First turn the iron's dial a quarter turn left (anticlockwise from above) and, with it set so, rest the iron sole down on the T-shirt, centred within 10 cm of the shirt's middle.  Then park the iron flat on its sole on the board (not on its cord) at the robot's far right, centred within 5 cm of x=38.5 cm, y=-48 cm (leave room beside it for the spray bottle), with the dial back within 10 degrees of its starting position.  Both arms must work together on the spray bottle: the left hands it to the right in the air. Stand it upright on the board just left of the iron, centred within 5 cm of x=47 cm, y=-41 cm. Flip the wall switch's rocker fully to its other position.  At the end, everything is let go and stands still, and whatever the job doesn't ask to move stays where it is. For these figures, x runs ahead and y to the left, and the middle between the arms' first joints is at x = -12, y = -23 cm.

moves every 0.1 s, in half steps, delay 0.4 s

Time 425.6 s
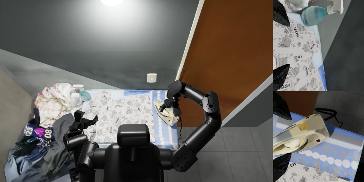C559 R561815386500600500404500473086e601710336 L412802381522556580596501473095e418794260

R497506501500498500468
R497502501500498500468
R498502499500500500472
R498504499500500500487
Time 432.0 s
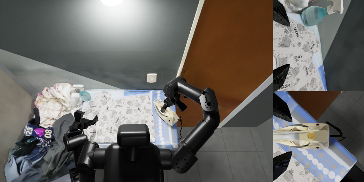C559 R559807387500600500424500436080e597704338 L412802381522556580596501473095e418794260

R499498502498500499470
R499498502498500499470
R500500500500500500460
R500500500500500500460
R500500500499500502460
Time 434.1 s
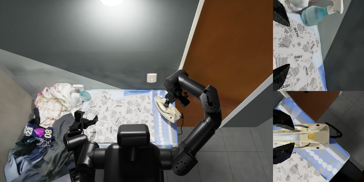C559 R560790387500600499424500436036e594693335 L412802381522556580596501473095e418794260

hold
hold
hold
hold
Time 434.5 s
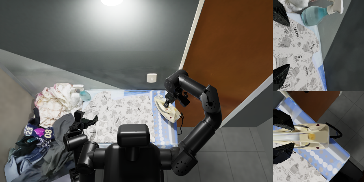C559 R559790387500600500423500436036e594692335 L412802381522556580596501473095e418794260

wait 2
R494500504e497502503
R480504514504500501490e493504508
R456510526509498503490e486508516
R431514536513496505490e476512523
R409514545515498506490e467516533
R390516549516500508490e458522538
R375516550517502511490e453530540
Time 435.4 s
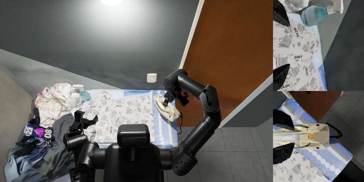C559 R555790391499600503424502435036e592693337 L412802381522556580596501473095e418794260

R362516545517506513490e449536541
R352514537515510512490e444540543
R350514526510514512490e438546541
R355514513506520513490e437552539
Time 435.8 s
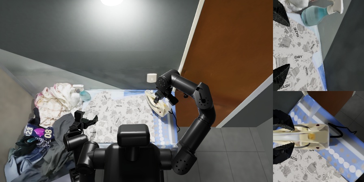C559 R535792401495599516423506436036e585697343 L412802381522556580596501473095e418794260

R362514498502524511490e439554533
R372514483497526509490e436556528
R385516466489528507490e436558523
R398516454483528505490e438558518
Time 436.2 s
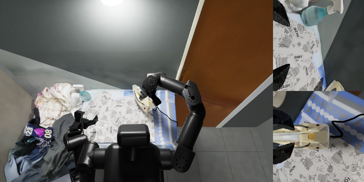C559 R507793408490596526416506446036e574705350 L412802381522556580596501473095e418794260

R414518443478526502490e442556513
R428514435477524500490e448552509
R444514432475520497490e454548504
R454512434475516497490e459542502
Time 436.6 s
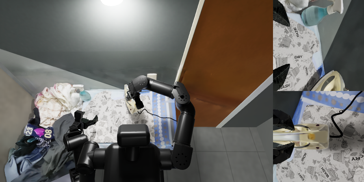C559 R486795403493597524406502465036e562715355 L412802381522556580596501473095e418794260

R465508440478512496490e466536500
R477506453482508496490e475526499
R483504470488504498490e485516499
R492502486e494508500
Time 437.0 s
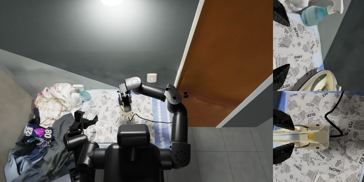C559 R475797391498600508402500480036e553724357 L412802381522556580596501473095e418794260

R496502494
R498502495
R498502495
R497502497
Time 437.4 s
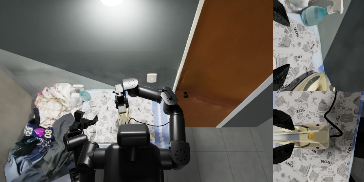C559 R472798385501600500401501484036e549727356 L412802381522556580596501473095e418794260

R498500495
R499500497
hold
R500508500
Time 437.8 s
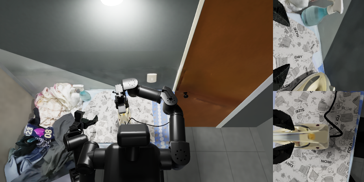C559 R472798385501600500401501484036e548728356 L412802381522556580596501473095e418794260

R500514500
R501518498
R501518498
R501516498e502490501
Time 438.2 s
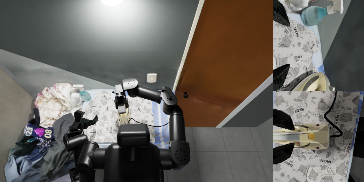C559 R471798385500600500401500484036e548728356 L412802381522556580596501473095e418794260

R500512500e502486501
R503508503
R503508503
R502510501502500501490
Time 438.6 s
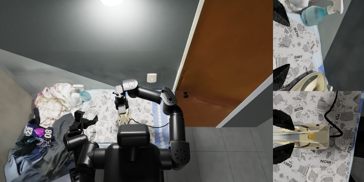C559 R471801384500600499401499484036e548729356 L412802381522556580596501473095e418794260

R502510501
R503512499
R502510501
R502510501
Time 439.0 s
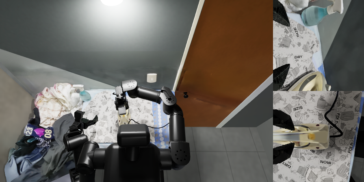C559 R471803385500600500401500484036e548728356 L412802381522556580596501473095e418794260

R502510501
R501512498
R501510498
R500510500
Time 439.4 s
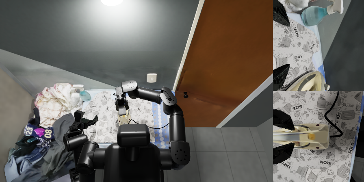C559 R471804385500600500401500484036e549729356 L412802381522556580596501473095e418794260

R500510500
R502508501
R503506499
hold
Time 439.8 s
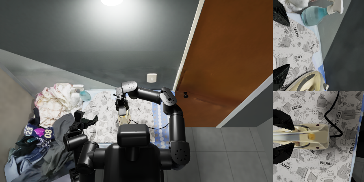C559 R471806385500600500401500484036e548729356 L412802381522556580596501473095e418794260

R502504501500500500525
R502504501500500500525
R502504501500500500523
R504504500501500498510
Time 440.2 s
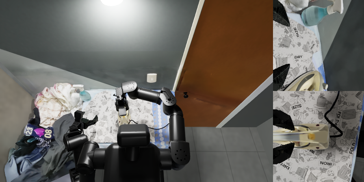C559 R471806384500600500401500484036e548730356 L412802381522556580596501473095e418794260

R504504500
R504504500
hold
hold
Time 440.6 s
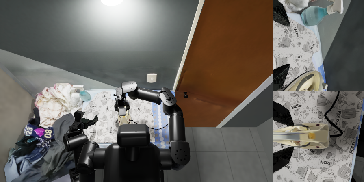C559 R471806385499600500401499484060e548729356 L412802381522556580596501473095e418794260

hold
hold
hold
hold
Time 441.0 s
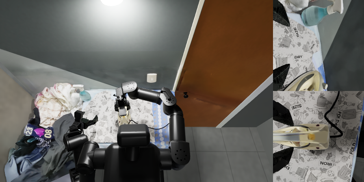C559 R471807385499600500401500484060e549730356 L412802381522556580596501473095e418794260

hold
hold
hold
hold
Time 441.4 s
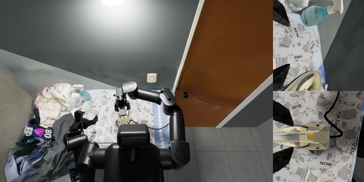C559 R471807385500600500401500484060e549730356 L412802381522556580596501473095e418794260

hold
hold
hold
hold
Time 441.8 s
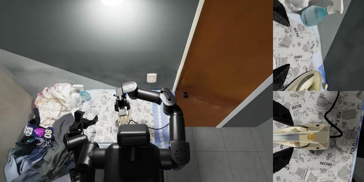C559 R471807385500600500401500484060e549730356 L412802381522556580596501473095e418794260

hold
hold
hold
hold
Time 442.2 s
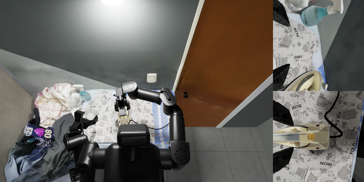C559 R471807385500600500401500484060e549730356 L412802381522556580596501473095e418794260

hold
hold
hold
R498502499498500499490
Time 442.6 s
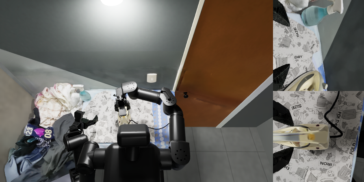C559 R471807385500600500401500484060e549730356 L412802381522556580596501473095e418794260

R498506499498500499490
R496504499498500499460
R498502499500500500460
R498500499500500500460
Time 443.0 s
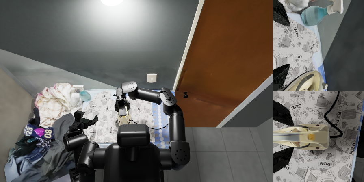C559 R471807385500600500401500484058e548730356 L412802381522556580596501473095e418794260

R500500500500500500465
R500500500500500500465
R500500500500500500465
R500476500
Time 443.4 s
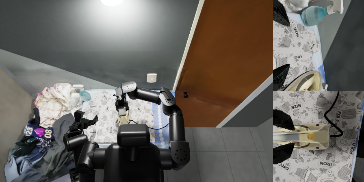C559 R471807384500600500401500484036e548730356 L412802381522556580596501473095e418794260

R500452500
R497420503
R490398509
R490428509
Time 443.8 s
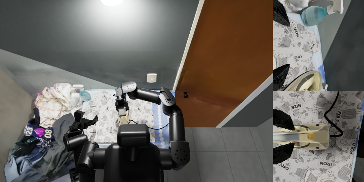C559 R472807384501600499401501484036e548729356 L412802381522556580596501473095e418794260

R491466507
R495488502
R495490502
R495490502
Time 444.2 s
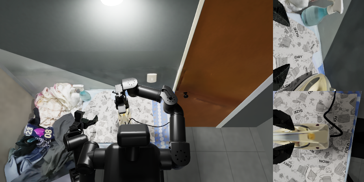C559 R472795384502600499401501484036e549725357 L412802381522556580596501473095e418794260

R495490502
R496492500
R498496499
hold
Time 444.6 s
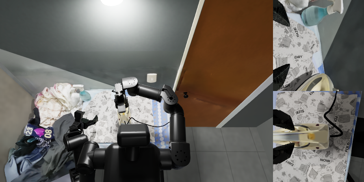C559 R472793384501600499401501484036e549723357 L412802381522556580596501473095e418794260

hold
hold
hold
hold
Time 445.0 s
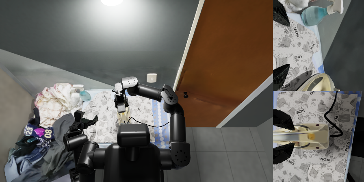C559 R471793384500600500401500484036e549723357 L412802381522556580596501473095e418794260

hold
hold
R512502509e508500501
R546506532500508500490e532502499
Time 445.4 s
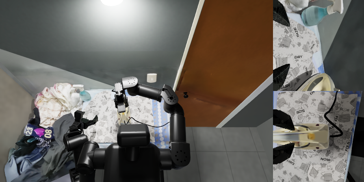C559 R471792384500600500401500484036e549723357 L412802381522556580596501473095e418794260

R597512561502516501490e566502499
R647520582503524499490e597502491
R688526584501528498490e618504481
R713528574499530497490e628504470
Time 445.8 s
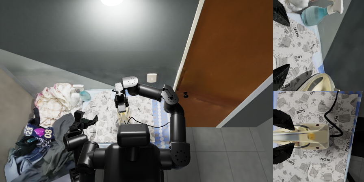C559 R474792386499600500401499485036e553723356 L412802381522556580596501473095e418794260

R730530557499534497490e631504457
R732530536499534497490e626502446
R717528512499530497490e614502440
R687524494499526497490e594502441
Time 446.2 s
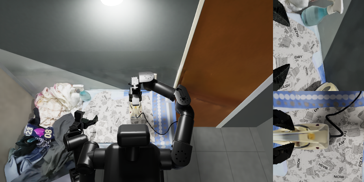C559 R506796402499600501400499502036e572723353 L412802381522556580596501473095e418794260

R644518485496520499490e569502451
R587512485496512499490e539502470
R535508492e516502487
R508506496
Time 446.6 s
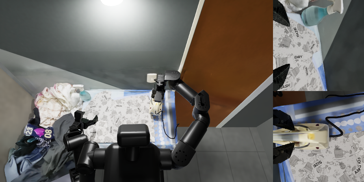C559 R548800407500600501403500523036e593723344 L412802381522556580596501473095e418794260

R501506496
R501506496
R501506496
R503506497
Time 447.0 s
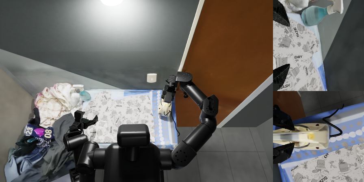C559 R559801405500600500404500528036e600723339 L412802381522556580596501473095e418794260

R503504499
hold
hold
hold
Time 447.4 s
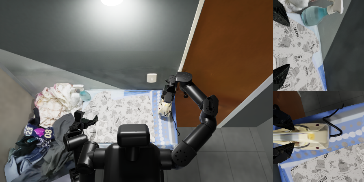C559 R559802405500600500404500528036e600724339 L412802381522556580596501473095e418794260

hold
hold
hold
hold
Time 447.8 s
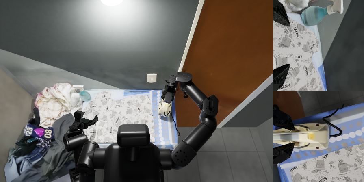C559 R559802405501600500404501528036e600724339 L412802381522556580596501473095e418794260

R501504498
R501508498501498503490
R499510497
R501510498
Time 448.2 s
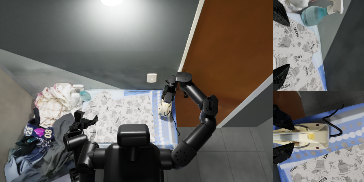C559 R559802405501600500404501528036e600724339 L412802381522556580596501473095e418794260

R500508500
R500508500
R499506502
R497506501
